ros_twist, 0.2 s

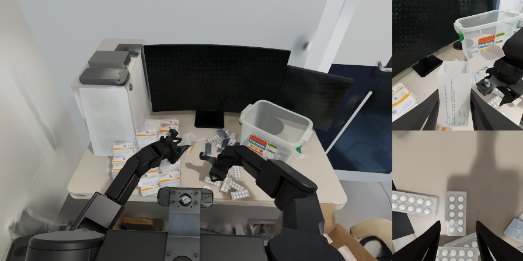R 535 -92 47, 10 28 -95, 95 -32 1, 47. L 552 45 230, 68 -68 -26, -73 -67 -16, 39. Camera -124 -22 945, 73 2 -69, 4 -100 1

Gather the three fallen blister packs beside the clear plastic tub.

right_twist: {linear: {x: 0.000, y: 0.000, z: 0.000}, angular: {x: 0.00, y: 0.00, z: 0.00}}
right_gripper: {position: 0.048}
left_twist: {linear: {x: 0.000, y: 0.000, z: 0.000}, angular: {x: 0.00, y: 0.00, z: 0.00}}
left_gripper: {position: 0.037}
